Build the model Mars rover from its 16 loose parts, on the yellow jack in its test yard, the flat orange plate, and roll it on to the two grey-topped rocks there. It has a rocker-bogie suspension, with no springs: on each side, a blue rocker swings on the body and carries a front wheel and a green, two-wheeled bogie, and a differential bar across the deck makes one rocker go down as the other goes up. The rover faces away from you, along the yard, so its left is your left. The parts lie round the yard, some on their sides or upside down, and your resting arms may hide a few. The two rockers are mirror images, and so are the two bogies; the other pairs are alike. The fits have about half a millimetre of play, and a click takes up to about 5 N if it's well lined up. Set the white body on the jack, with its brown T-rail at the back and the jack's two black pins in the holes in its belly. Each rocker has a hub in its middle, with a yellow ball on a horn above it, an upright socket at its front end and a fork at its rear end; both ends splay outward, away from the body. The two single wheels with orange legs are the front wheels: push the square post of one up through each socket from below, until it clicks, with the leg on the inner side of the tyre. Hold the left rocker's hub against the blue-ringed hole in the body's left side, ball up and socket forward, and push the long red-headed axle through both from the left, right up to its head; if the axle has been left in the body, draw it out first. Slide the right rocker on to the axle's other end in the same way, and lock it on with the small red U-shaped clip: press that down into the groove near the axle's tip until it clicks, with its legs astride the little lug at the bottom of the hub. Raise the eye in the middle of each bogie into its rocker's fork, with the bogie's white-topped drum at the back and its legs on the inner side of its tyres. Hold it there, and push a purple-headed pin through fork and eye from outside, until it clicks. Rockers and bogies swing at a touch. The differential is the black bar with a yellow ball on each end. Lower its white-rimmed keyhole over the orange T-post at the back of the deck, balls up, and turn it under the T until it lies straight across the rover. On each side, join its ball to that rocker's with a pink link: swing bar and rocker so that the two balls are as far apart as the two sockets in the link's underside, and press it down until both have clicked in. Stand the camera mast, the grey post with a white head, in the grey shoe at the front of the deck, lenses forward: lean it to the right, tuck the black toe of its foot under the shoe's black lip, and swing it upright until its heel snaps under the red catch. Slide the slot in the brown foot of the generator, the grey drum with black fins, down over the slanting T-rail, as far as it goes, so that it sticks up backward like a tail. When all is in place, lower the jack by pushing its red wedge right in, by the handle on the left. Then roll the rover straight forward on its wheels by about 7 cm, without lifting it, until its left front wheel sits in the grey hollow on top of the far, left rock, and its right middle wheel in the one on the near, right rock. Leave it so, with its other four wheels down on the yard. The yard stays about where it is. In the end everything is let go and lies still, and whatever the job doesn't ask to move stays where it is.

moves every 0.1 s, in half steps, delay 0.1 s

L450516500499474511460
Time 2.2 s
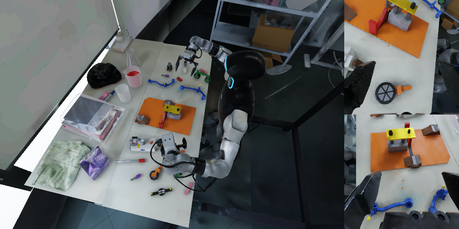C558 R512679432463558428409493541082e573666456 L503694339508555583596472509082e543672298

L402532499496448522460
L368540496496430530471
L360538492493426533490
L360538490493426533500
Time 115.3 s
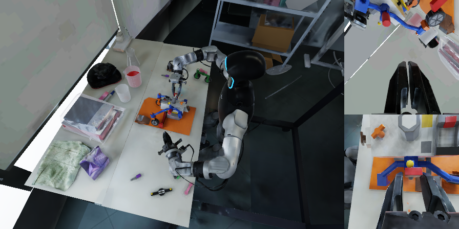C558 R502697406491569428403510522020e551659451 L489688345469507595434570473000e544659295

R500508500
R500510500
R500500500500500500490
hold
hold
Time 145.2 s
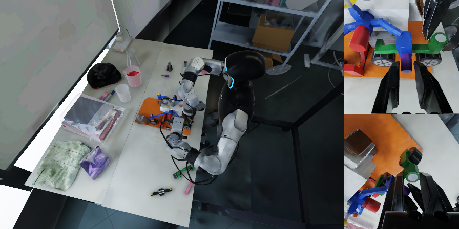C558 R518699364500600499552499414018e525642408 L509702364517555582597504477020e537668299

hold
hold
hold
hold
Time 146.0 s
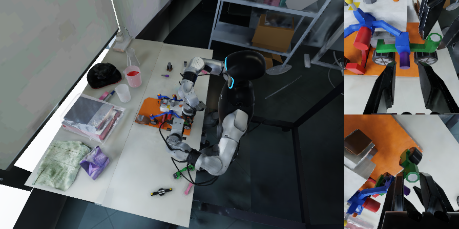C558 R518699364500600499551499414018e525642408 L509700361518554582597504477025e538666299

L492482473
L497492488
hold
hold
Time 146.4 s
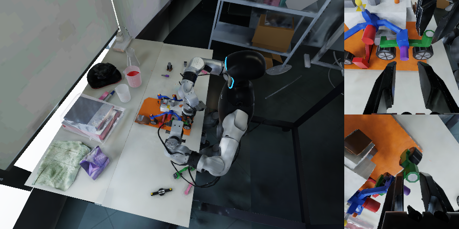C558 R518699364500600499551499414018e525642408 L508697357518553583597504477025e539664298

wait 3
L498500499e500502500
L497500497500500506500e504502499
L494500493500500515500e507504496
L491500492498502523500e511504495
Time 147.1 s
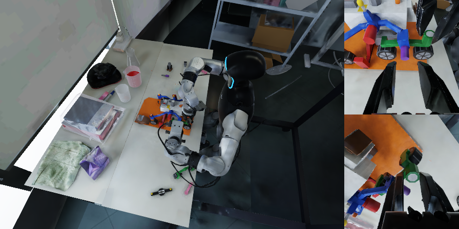C558 R518699364500600499551499414018e525642408 L508697356517553583597505477025e540665297

L489496491497504534500e515504494
L486494487495506541500e519504493
L485490485495506547500e522504490
L486486481493508554500e526504488
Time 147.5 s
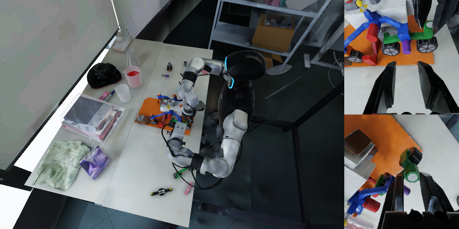C558 R518699364500600499551499414018e525642408 L506698354508557582595522475025e543666296

L488484479492510559500e530502487
L489480476489512563500e530498489
L493478475483516565500e532496489
L501480473479520566500e534494488
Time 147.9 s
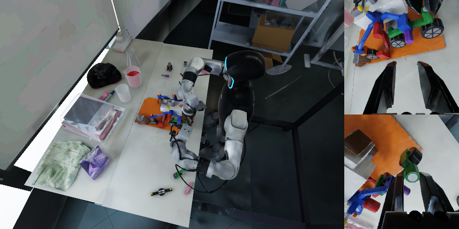C558 R518699364500600499551499414018e525642408 L505697349493561579582549469025e549666294

L504480472475522565500e537492490
L512484468471526565500e537488490
L515484466466530562500e537486490
L521490465463532558500e535482492
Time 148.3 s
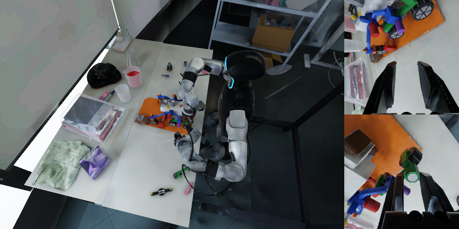C558 R518699364500600499551499414018e525642408 L507695343480568571555568451025e556664292

L527496463459534553500e535480492
L530500460455538546500e534476495
L534504457451540541500e528474496
L534510453449540533500e526474497
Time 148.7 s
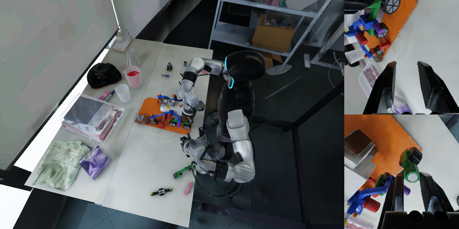C558 R518699364500600499551499414018e525642408 L512695335472577557523563426025e562661290

L537514448448538527500e527474499
L534514443448536521500e523474500
L533514441450534514500e519474501
L531512439453530509500e515476502
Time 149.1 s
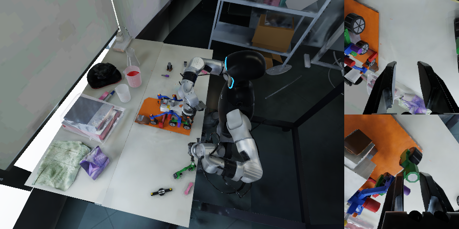C558 R518699364500600499551499414018e525642408 L519697326472588538495539408025e567656290

L529510440455528504500e513478502
L525508443459524501500e511480501
L523506448463518500500e509482502
L518504455471514500500e509486502
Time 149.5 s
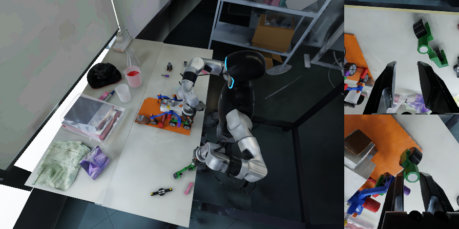C558 R518699364500600499551499414018e525642408 L524698316475595519478513403025e569652290

L513504465477510500500e507490502
L509504474485504498500e504494501
L508504483493500498500e502498501
L506504490
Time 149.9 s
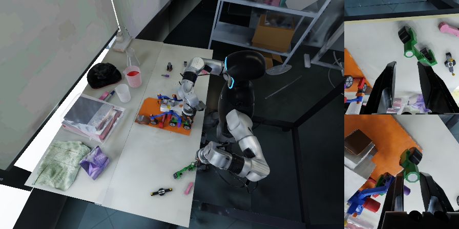C558 R518699364500600499551499414018e525642408 L526698312475596510471502404025e570650291

L504506491
L504506493
L504506493
L504506493
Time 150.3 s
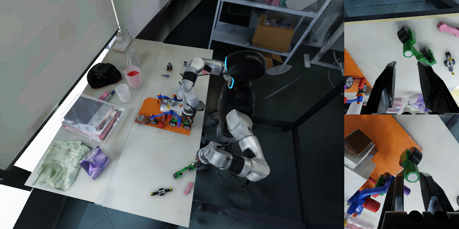C558 R518699364500600499551499414018e525642408 L526698312475596509470501405025e570650291

L503506495
L503504497
L504504499
hold
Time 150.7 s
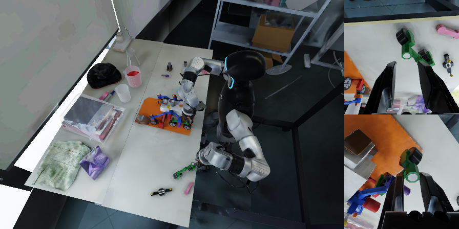C558 R518699364500600499551499414018e525642408 L526698311476597509471501404025e570650291

hold
hold
hold
L500500500500500500509
L500500500500500500509
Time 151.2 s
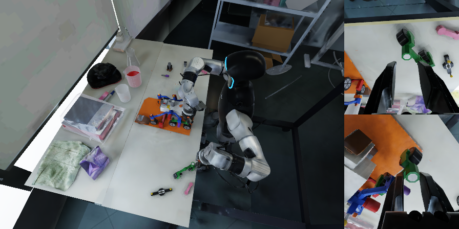C558 R518699364500600499551499414018e525642408 L526698311476597509472502404027e570650291

L500500500500500500505
hold
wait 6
R500500500500500500514
R500500500500500500513
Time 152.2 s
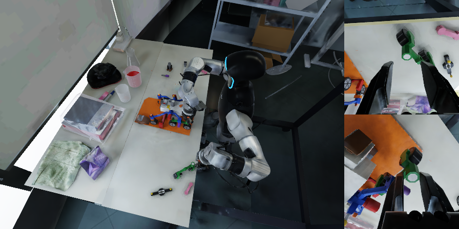C558 R518699364500600499551499414018e526641408 L526698311476597509472502404034e570650291

R510474507500500500510
R520450513
R512434513483514490500
R495434512463530481500
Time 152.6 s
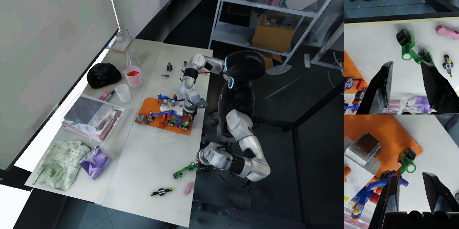C558 R519694366499600497551498414029e527638411 L526698311476597509472502404034e570650291

R472438527450546477500
R463442538443550475500
R457452566443554477500
R456458585444556479500
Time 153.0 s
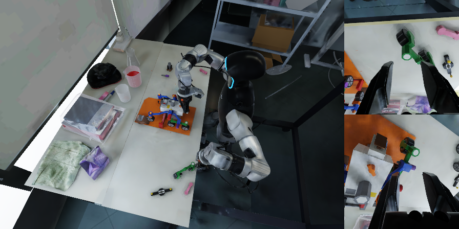C558 R513684373506595469521469407029e531638427 L526698311476597509472502404034e570650291

R468472599444554479500
R479480602442552479500
R488484580438550480500
R488482560434548481500
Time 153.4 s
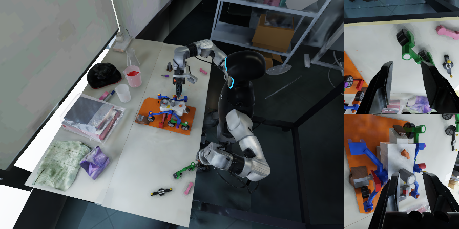C558 R506681393500579439481440422029e542645444 L526699311476597509472502404034e570650291

R480478533433548484500
R469474521433550484500
R455474517434554486500
R443480520435558483500
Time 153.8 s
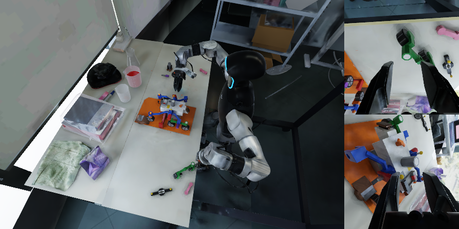C558 R502679401485551415453421460029e550651451 L526699311476597509472502404034e570650291

R435494533441564483500
R430506545447568482500
R432528561453572482500
R437544570457574481500e525542507
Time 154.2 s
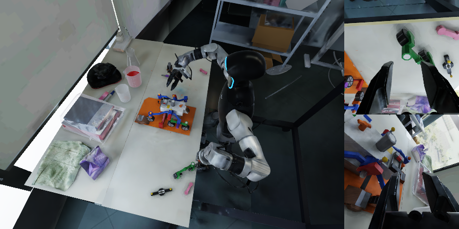C558 R491681408455525414438422510029e554657452 L526699311476597509472502404034e570650291

R453564584462576482500e531544508
R462566592463578486500
R477556596461574488500
R491552600459574487500
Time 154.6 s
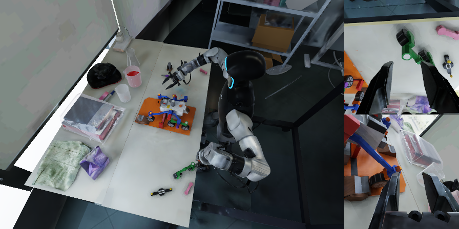C558 R484694423422516439445437554029e559664454 L526699311476597509472502404034e570650291

R501540606455574488500
R505534607453572488500
R513534611454572486500
R517536612454572484500
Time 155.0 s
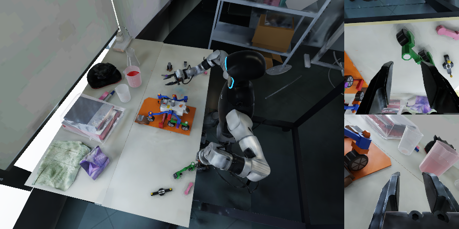C558 R485703442404512475472459587029e564668454 L526699311476597509472502404034e570650291

R531546608453572480500
R543554606454572476500
R560566595454568471500
R572574586453566468500
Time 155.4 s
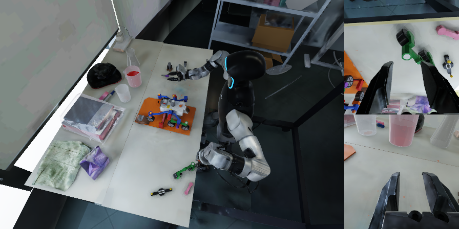C558 R491712460404523513510486598029e567669454 L526699311476597509472502404034e570650291

R550550552469544478500
R525522522485520490500e515502500
R509506504497504497500e513504501
R504500501
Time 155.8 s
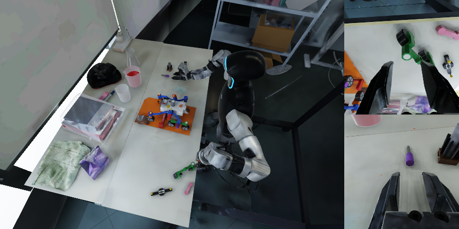C558 R499720469413538531534500594029e570668455 L526699311476597509472502404034e570650291

R498498494
R501502496
R503502497
hold
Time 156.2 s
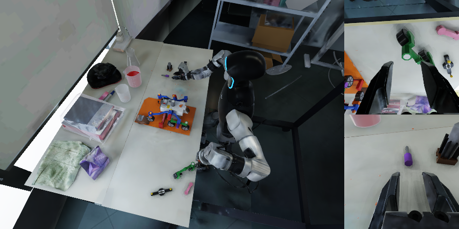C558 R499719469413538531534500594029e571669455 L526699311476597509472502404034e570650291

hold
hold
hold
hold
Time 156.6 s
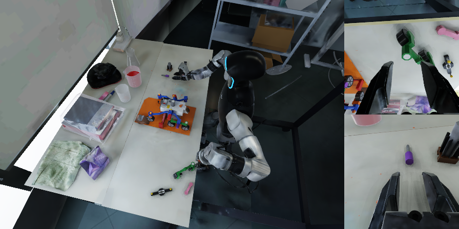C558 R499720469413538531533500594029e571669455 L526699311476597509472502404034e570650291

hold
R481504507501496504500 L490514501499504502500
R463510510502492506500 L482530501499506504500
R451516518501494504500 L482544501499506502500
R452516522 L487550499
R462516521 L494544500
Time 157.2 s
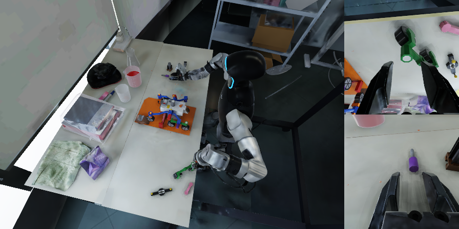C558 R493722469411536527529501596029e567673453 L523703311474596510470501405034e569652290

R473512520 L494532502e494494502
R485506513 L499518502e498488501
R493506506 L494506502
R498506501498502499471 L493498504501502504466
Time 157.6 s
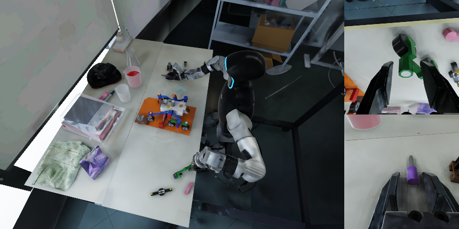C558 R488723472410535527529500596029e564676451 L523709311476597509470501405034e568652290

R500506500498502499471 L496498501501502502466
R499506496498500499485 L498498501501502502480
R499506496498500499487 L498498501501500502483
R499506496498500499487 L499498502500500500483
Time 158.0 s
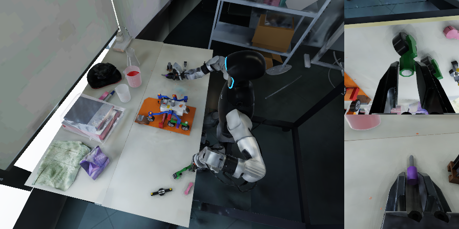C558 R488723472411535528530500595014e563676451 L523709311475596509470501405018e568652290

R499506498498500499487 L499498502500500500483
R501494498 L498486501
R501482498 L501476502
R502454499 L501452502
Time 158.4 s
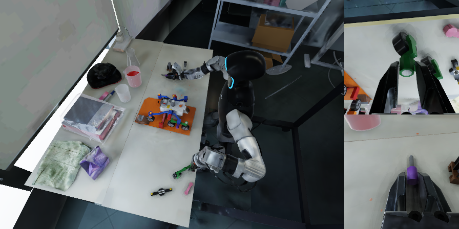C558 R488723472411536527530501596014e563675452 L522708311475596509469501405018e567652290

R499428502 L498432501
R496440501 L497446503
R493466496 L497470505
R494482502 L499492502
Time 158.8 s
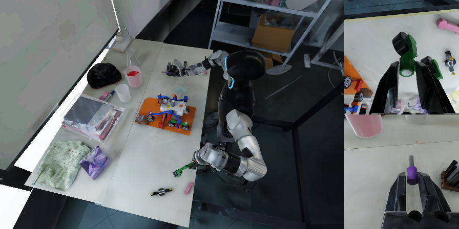C558 R489716472412538527529500596014e565669454 L523699311475596509469500405018e567649291

R494482508504502505490
R494480508504502505490
R494480508504502505490
R495484505502502506490
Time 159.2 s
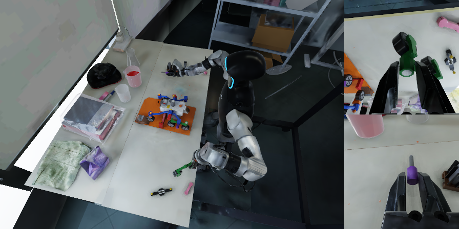C558 R488715472412538527529501596014e566668454 L522699311475596509469501405018e567649291

R497490503
R499492502
hold
hold
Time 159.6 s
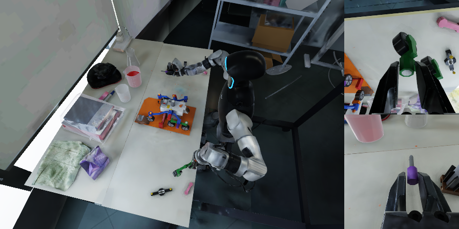C558 R488714472411536528530501595014e566667455 L522699311475596509469501405018e566648291

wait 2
R520454482501478510490 L475506536513502501490
R537408462499456519490 L450512574527504499490
R546380435499436527490 L428500589522506496490
R543382409494426531490 L419488579511504495490
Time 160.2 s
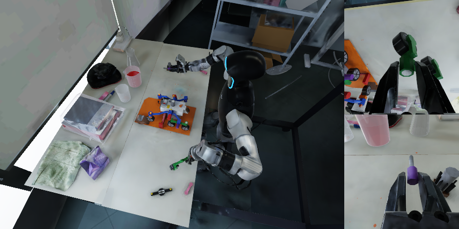C558 R493704471406530515516499599014e571661456 L517699319476596518466509406018e560646292

R547400401498424530490 L415454545491494498490
R548414397502422529490 L418428511478484502490
R555442395509422524490 L449442496482484503490
R563462399512422521490 L477468498497492503490
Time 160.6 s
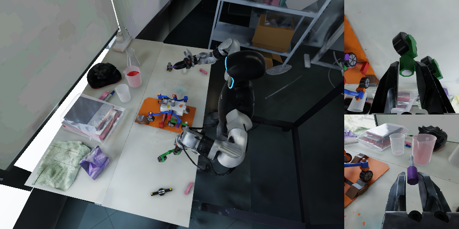C558 R501686454406514470469499595014e576651456 L503692326477597509468502405018e545638300

R573488400517422516490 L496490499
R580508409522422512490 L494494502
R577544412525422507490 L496494501
R570572416528422504490 L496494501
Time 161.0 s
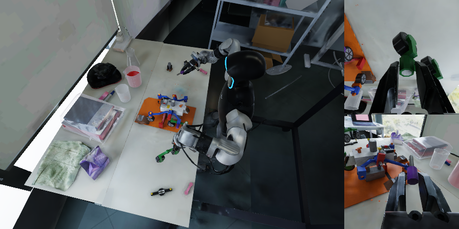C558 R512683436429509430429485569014e576652456 L502690326477597508470501405018e544636301

R554602420532426501490 L496496501
R544622427535430498490 L496498501
R530590458526456495490e481564491
R520552488516482491490e496530495
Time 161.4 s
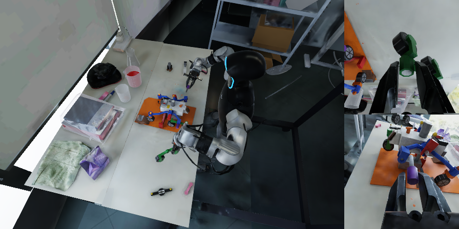C558 R520698420466520408408473528014e572664456 L502690326477597509470501405018e544636301

R507516504507498494490
R500504500
R502504499
R502504499
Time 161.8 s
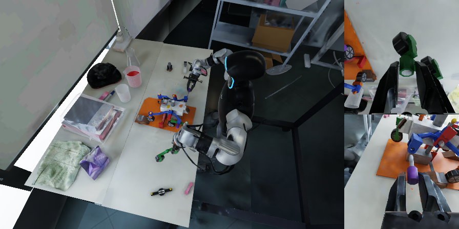C558 R522702420470526408406473523014e572667455 L502690326477597509470502405018e544636301

R501504498
hold
hold
hold
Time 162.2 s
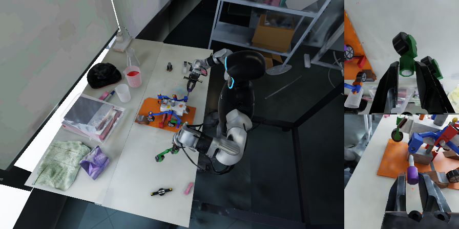C558 R522702420471526408406474523014e572667455 L502690326477597509470501405018e544636301

Le500500500
L500498500e502500499
L501496498499498502490e504498499
L503492495e507498496
L506496490500494500490e509500495
L510498491504494499490e510500493
L510494491504494501490e514500492
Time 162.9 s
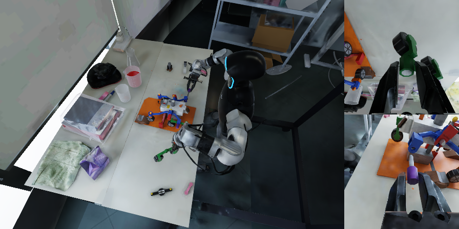C558 R522702420470526408406474523014e572667455 L501688325473596508471500404018e545636301

L512496492504494499490e514502492
L514498492504492499490e514504490
L513498494506492498490e514506490
L513498496508492500490e516508489
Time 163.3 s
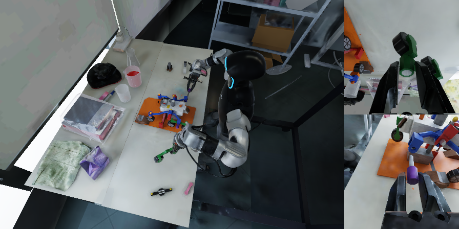C558 R522702420471526408406475523014e572667455 L501685324469595510475502403018e548637299

L515500500508494498490e514510490
L516500504510496497490e513512488
L517504508512496497490e511514488
L516500514514498498490e509518489
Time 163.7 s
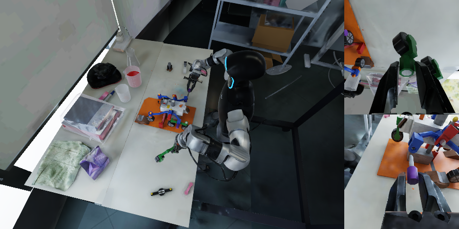C558 R522702420471526408406475523014e572667455 L502684324466593514478507403018e550639297

L514498521516502498490e507518490
L514498527516504498490e502518491
L514496534518506497490e497524490
L518502541519510495490e491530492
